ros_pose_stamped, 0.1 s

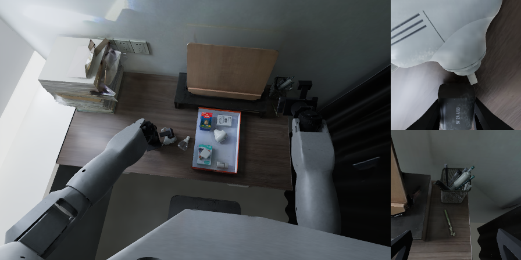R 595 -297 234, 79 -10 -61, -1 -99 15, 89. L 402 296 17, 0 0 -100, -91 -41 0, 32. Base. Head 5 69. Camera 155 64 945, 35 4 -94, 10 -99 -1
right_pose: {position: {x: 0.5949, y: -0.2966, z: 0.2341}, orientation: {x: 0.897, y: 0.026, z: 0.436, w: 0.068}}
right_gripper: {position: 0.0894}
left_pose: {position: {x: 0.4018, y: 0.2959, z: 0.0174}, orientation: {x: 0.839, y: -0.544, z: -0.002, w: 0.001}}
left_gripper: {position: 0.0324}
base: {forward: 0.0000, left: 0.0000, turn_left: 0.000}
head: {pan: 0.094, tilt: 1.212}

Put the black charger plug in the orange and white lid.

right_pose: {position: {x: 0.5949, y: -0.2964, z: 0.2339}, orientation: {x: 0.897, y: 0.026, z: 0.437, w: 0.069}}
left_pose: {position: {x: 0.4032, y: 0.2958, z: 0.0175}, orientation: {x: 0.840, y: -0.542, z: 0.000, w: 0.000}}
left_gripper: {position: 0.0000}
head: {pan: 0.094, tilt: 1.214}
